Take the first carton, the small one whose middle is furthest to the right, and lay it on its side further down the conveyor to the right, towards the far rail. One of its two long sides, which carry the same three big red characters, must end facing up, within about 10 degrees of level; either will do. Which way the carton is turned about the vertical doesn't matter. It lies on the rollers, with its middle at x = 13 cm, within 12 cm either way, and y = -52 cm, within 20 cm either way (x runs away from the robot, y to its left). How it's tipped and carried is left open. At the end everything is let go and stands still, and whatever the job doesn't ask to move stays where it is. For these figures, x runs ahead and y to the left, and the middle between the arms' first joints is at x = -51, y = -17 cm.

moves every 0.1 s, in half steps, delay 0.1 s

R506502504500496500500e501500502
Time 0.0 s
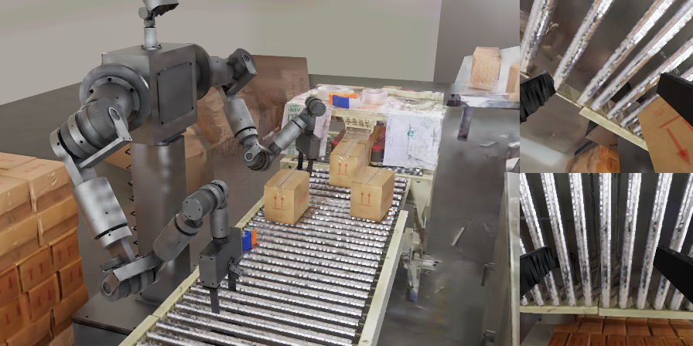C520 R476707563503600502466503406096e423690572 L543711818492600501531504405096e497690794

R521508518501488496500e502502506
R542514541503476490500e505504513
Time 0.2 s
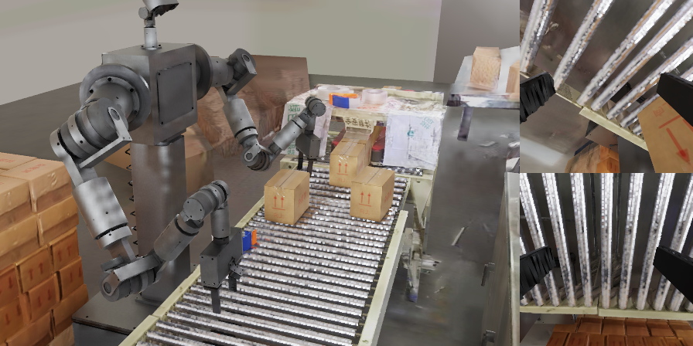C520 R478707564504600502468503405096e423691573 L543711818492600501531504405096e497690794

R560522564507464489500e508504518
R573526589510456486500e510504522
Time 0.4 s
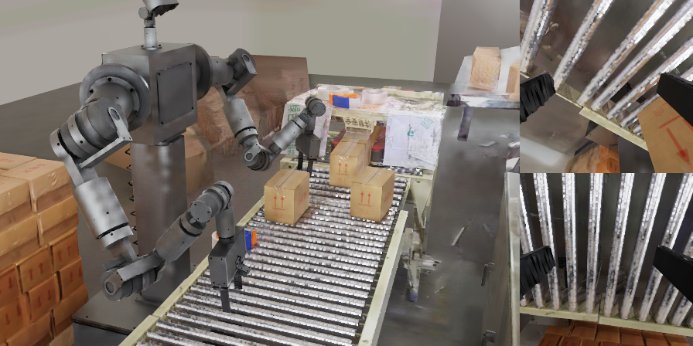C520 R483709570508600504480506402096e424691574 L543711818492600501531504405096e497690794

R581528618512450481500e510506528
R583528647516446480500e511506532
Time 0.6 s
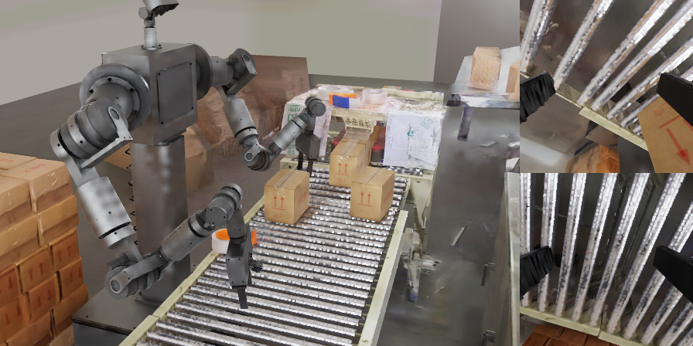C520 R493712581513599511499511401096e425691577 L543711818492600501531504405096e497690794

R577526672522442478500e514506533
R566522695526442476500e512506536
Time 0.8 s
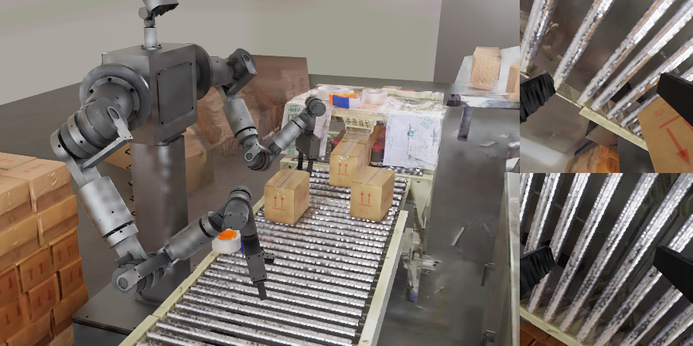C520 R504716604520595525528519406096e427692582 L543711818492600501531504405096e497690794

R549516714530446477500e513504538
R532506726535448477500e514504540
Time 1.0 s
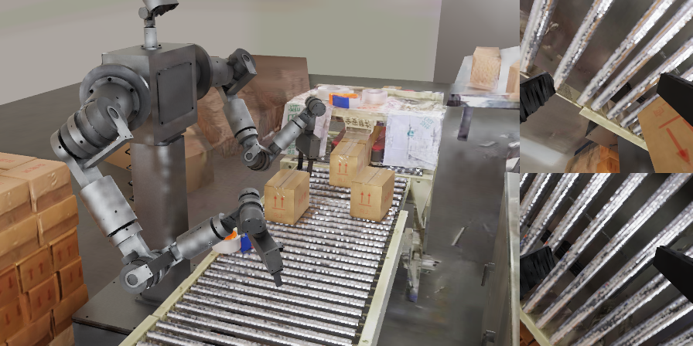C520 R509717622521591537544524414096e428693585 L543711818492600501531504405096e497690794

R515498726538454481500e514502540
R499490718540460482500e513502538
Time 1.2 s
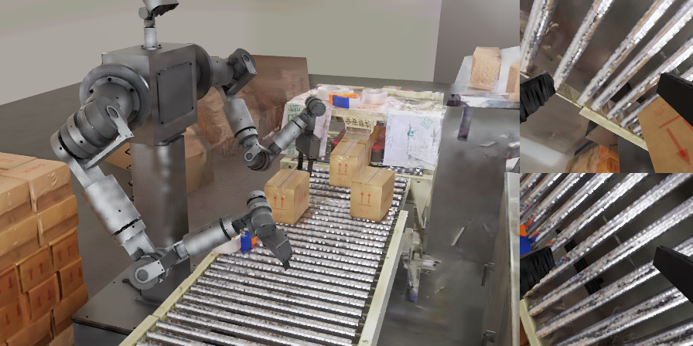C520 R512717648520582553562531428096e429693589 L543711818492600501531504405096e497690794

R487486708539466484500e513502538
R481486689537476489500e512500536
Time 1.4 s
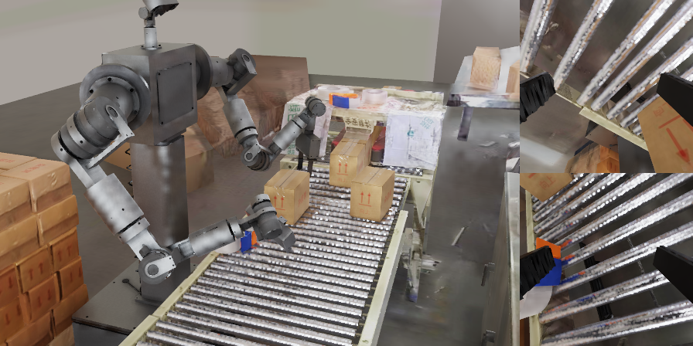C520 R512715672517571569574537444096e431693593 L543711818492600501531504405096e497690794

R477484667536482494500e512498534
R480488644532488495500e511498532
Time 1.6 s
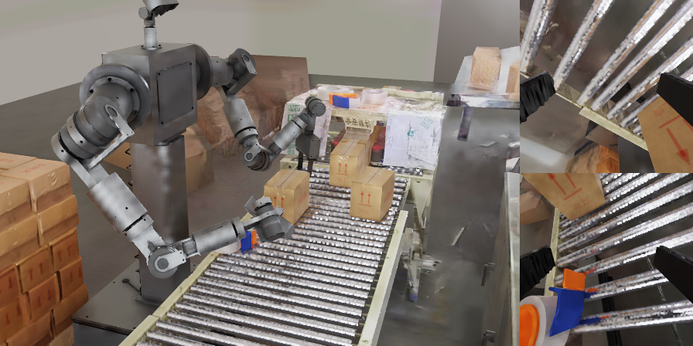C520 R509713697512556582581543459096e432693598 L543711818492600501531504405096e497690794

R487494621527494497500e510498528
R489498601521498499500e511496526
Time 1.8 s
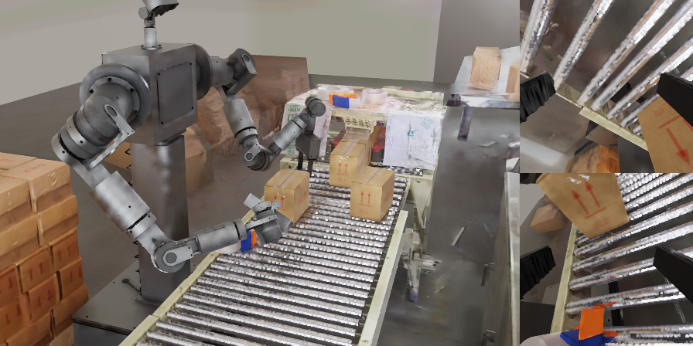C520 R509712708511549587582545464096e433693601 L543711818492600501531504405096e497690794

R495502582517502500500e508498523
R498508562513502502500e507498519
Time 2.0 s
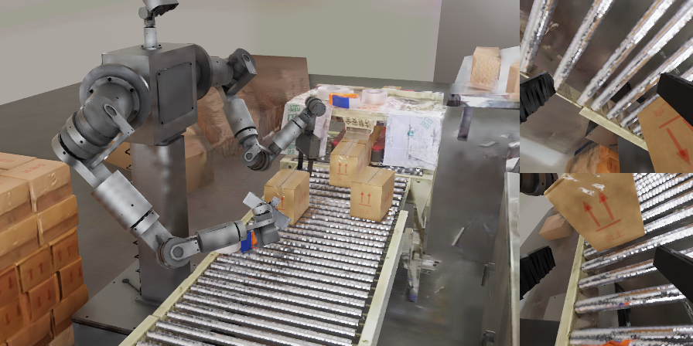C520 R508712718512541590582547468096e434693603 L543711818492600501531504405096e497690794

R501508546509504501500e505498515
R504506530506504500500e503498509
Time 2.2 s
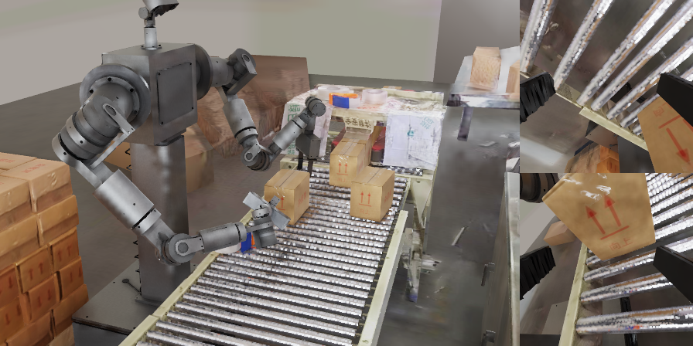C520 R508712724513537592581549469096e435692605 L543711818492600501531504405096e497690794

R501506516e502498506
R500504506e501500502
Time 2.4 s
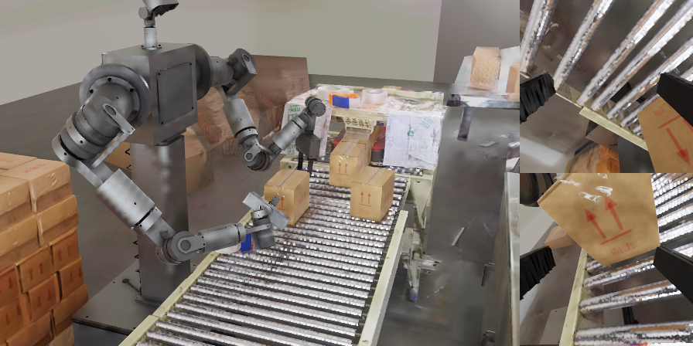C520 R509713727514535593581550469096e436692606 L543711818492600501531504405096e497690794

hold
hold
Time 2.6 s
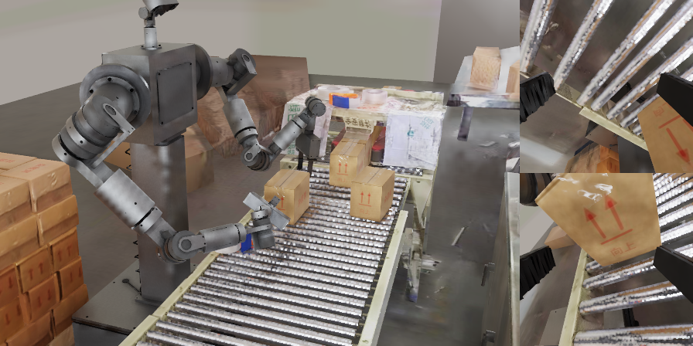C520 R509713727514535593581550469096e436692606 L543711818492600501531504405096e497690794

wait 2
L502500499e501500502
L505504496497506499500e502502506
L509506495493512498500e503504509
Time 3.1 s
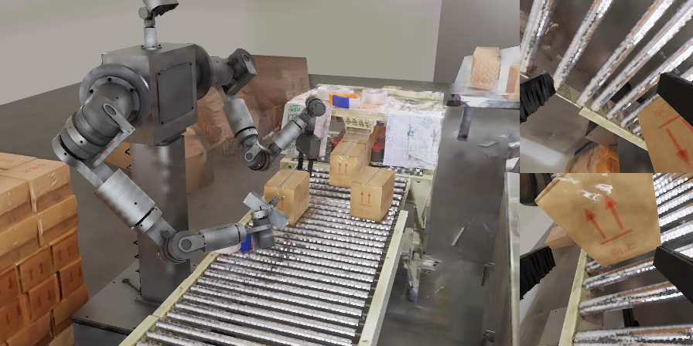C520 R509713728514535593581550469096e436692606 L544711818493600501529503404096e497690795

L513508494491516499500e507504514
L516510490491520499500e507506519
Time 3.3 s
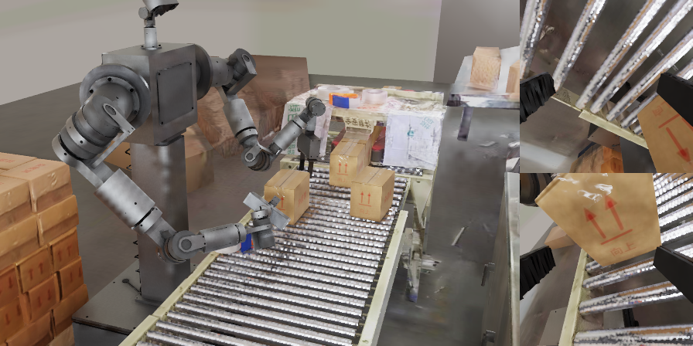C520 R509713728514535593581550469096e436692606 L545712817493600498525500403096e497690796

L519512487489524498500e507508525
L520512485484528497500e508510529
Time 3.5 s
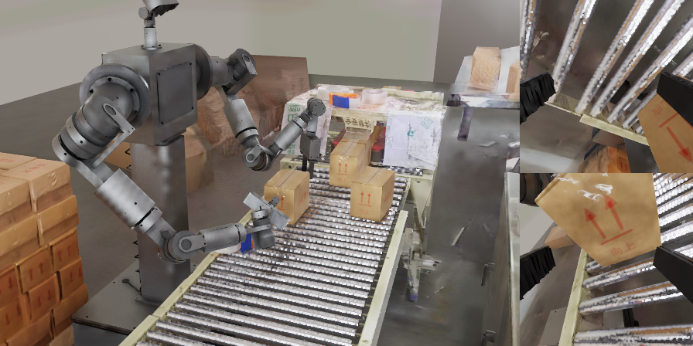C520 R509713728514535593581550469096e436692606 L548713815494600493514494401096e498691799

L518512483482530498500e509510531
L517510481482532496500e507510533
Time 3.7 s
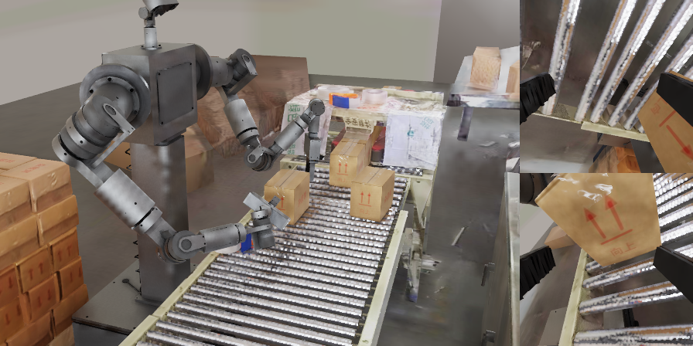C520 R509713728514535593581550469096e436692606 L549714813494599488504489401096e499692801

L514508480482536496500e509510537
L512508479480538496500e509510539
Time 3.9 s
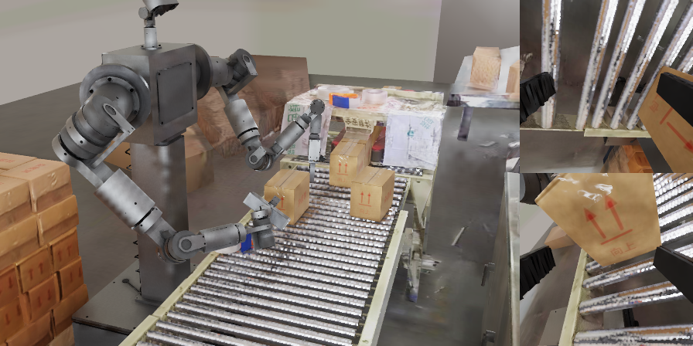C520 R509713728514535593581550469096e436692606 L551715811493598482491481402096e500693805

L507504478477538495500e508510542
L503500478477540495500e509510544
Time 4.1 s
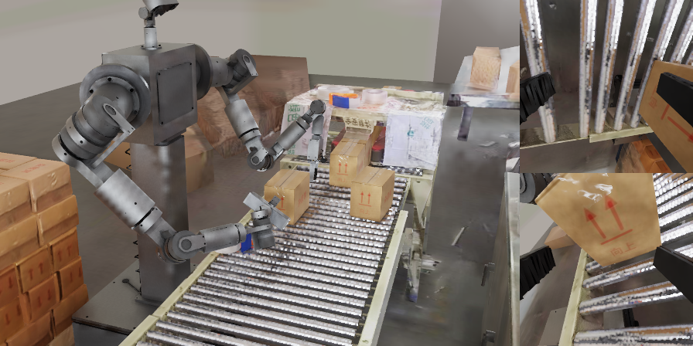C520 R509713728514535593581550469096e436692606 L552716808492596474475473407096e501694809

L498498477477540495500e509508544
L493496479477540495500e507508544
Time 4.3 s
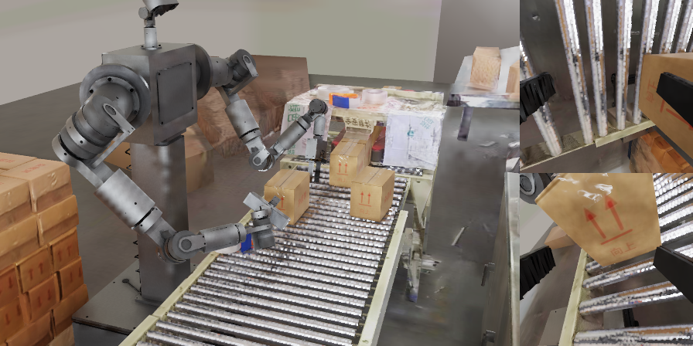C520 R509713728514535593581550469096e436692606 L552715804488593465457463418096e502696815

L488492483475540496500e507506546
L484488484475538496500e507504546
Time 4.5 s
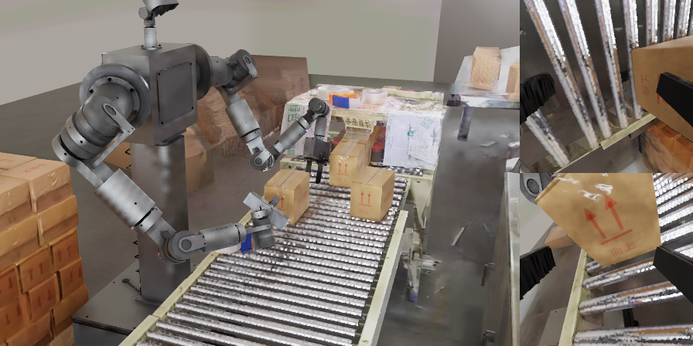C520 R509713728514535593581550469096e436692606 L551715802484590460447458427096e502696819

L480484486477538495500e507504544
L477482489478536497500e508502542
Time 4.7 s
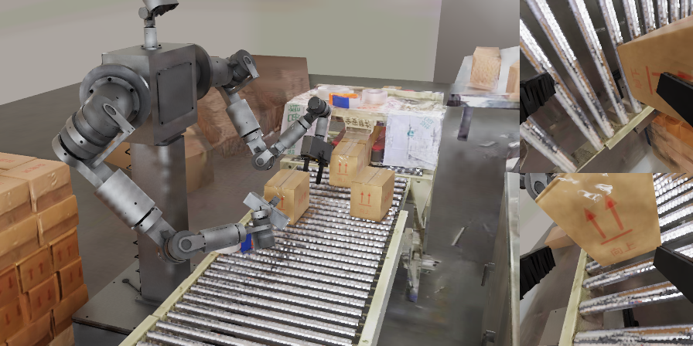C520 R509713728514535593581550469096e436692606 L548713799478585453433451444096e503697825

L476480491478534497500e507500540
L475480494478532497500e505500539
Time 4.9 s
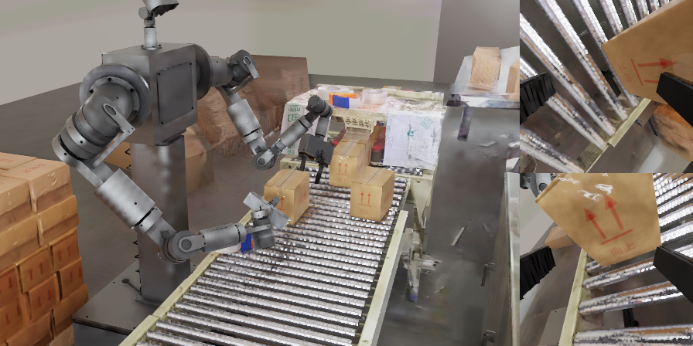C520 R509713728514535593581550469096e436692606 L545710798472581449426448458096e504697830

L476480498478528499500e504500537
L477478500480524498500e503500533
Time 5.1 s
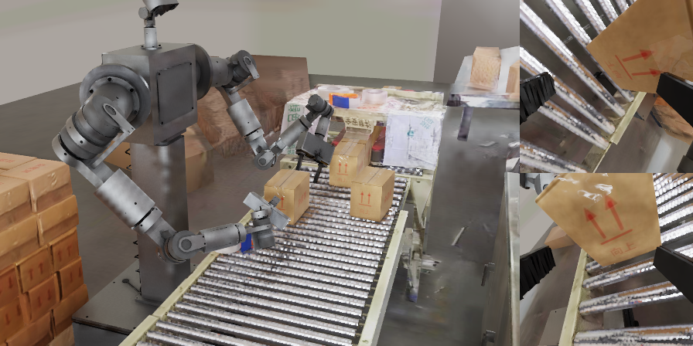C520 R509713728514535593581550469096e436692606 L543708798467578446422446469096e505697833

L477480502484522497500e501500527
L480484503487518498500e502498523
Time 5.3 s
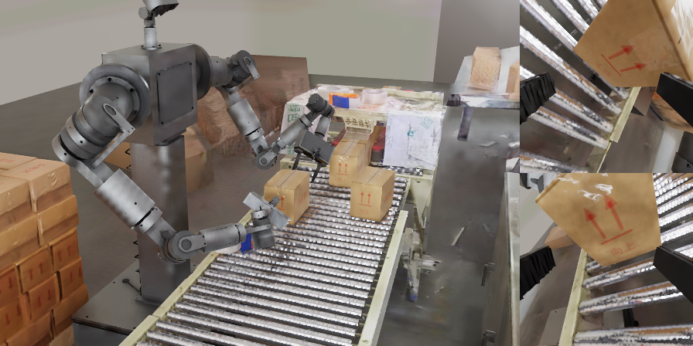C520 R509713728514535593581550469096e436692606 L540706797463574444419444480096e505697836

L484486501489514499500e502498518
L488488502491510499500e503498514
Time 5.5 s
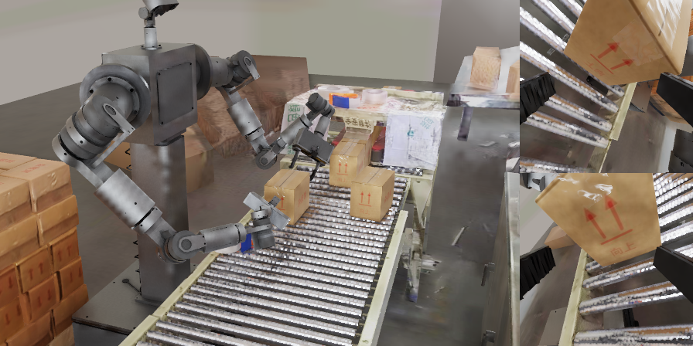C520 R509713728514535593581550469096e436692606 L538704798460571443418444488096e505697838

L494494502496506499500e501500508
Le501500502
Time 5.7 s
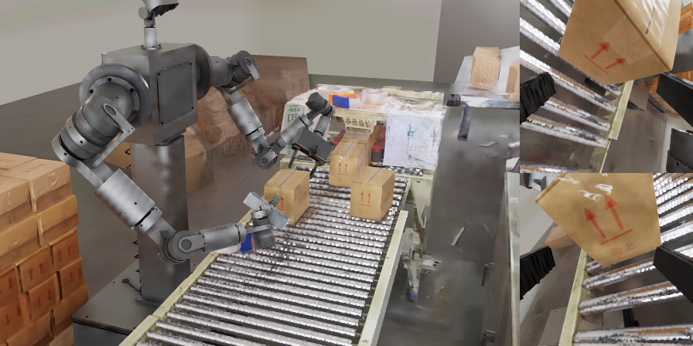C520 R509713728514535593581550469096e436692606 L537703798458570442418444493096e505697840

hold
hold
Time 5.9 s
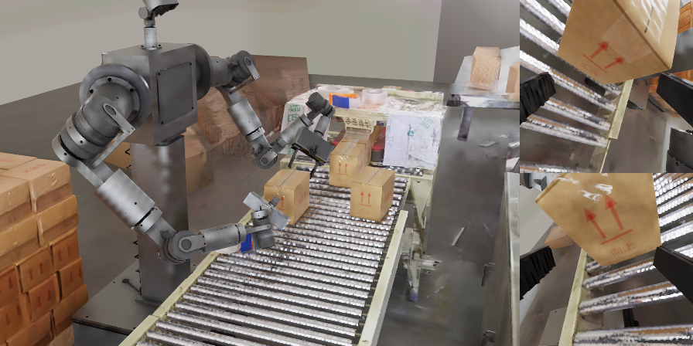C520 R509713728514535593581550469096e436692606 L537703798458570442417444493096e505696840

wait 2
R502502506500500500465 L499512496500500500460
R504504511500500500465 L498522494500500500460
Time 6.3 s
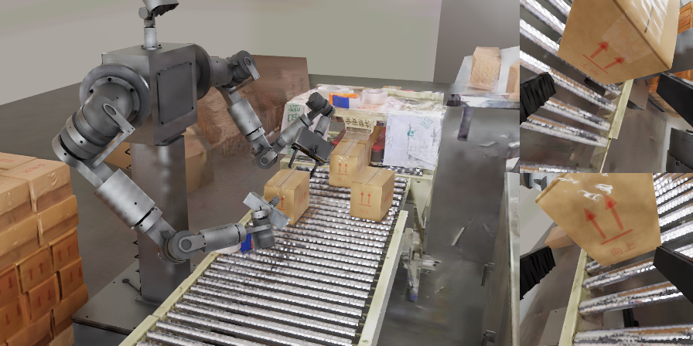C520 R509714728514535593581550469070e436692607 L537704797458570442417444493069e505697840

R505504513500500500492 L497526492500500500460e483504538
R505506513 L497526492500500500460e483502544
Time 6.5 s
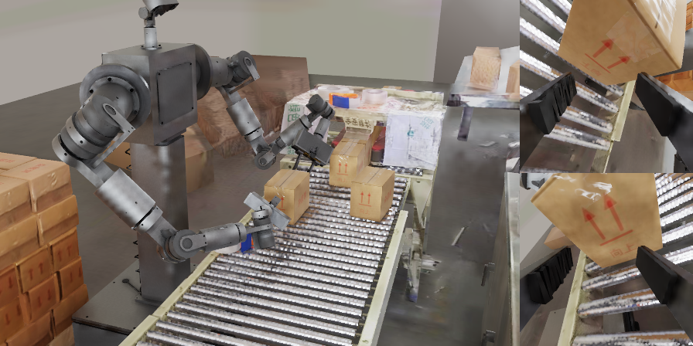C520 R509714729514535592581550469061e436692608 L537706797458569442417444493045e503697842

R505506513 L495528498502502499467
R505504513 L498526494500502500482
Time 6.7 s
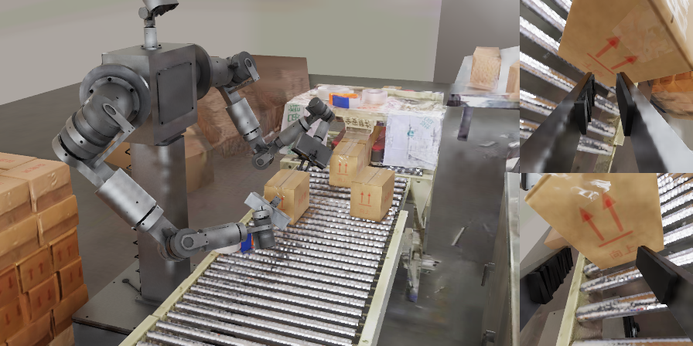C520 R510715731514535592581550469061e437691610 L537709796458570442417444493009e502697845

R504504511 L498522494
R506504517 L494518489
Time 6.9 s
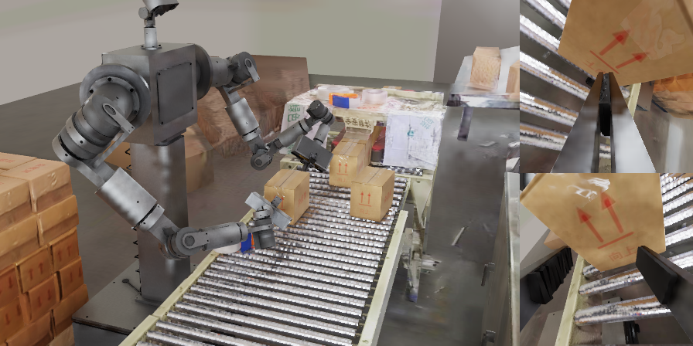C520 R510715732514535592581550469061e437691611 L537712795457570442417444494000e500698846

R508502523 L492518484
R508502523500502500500 L493520481
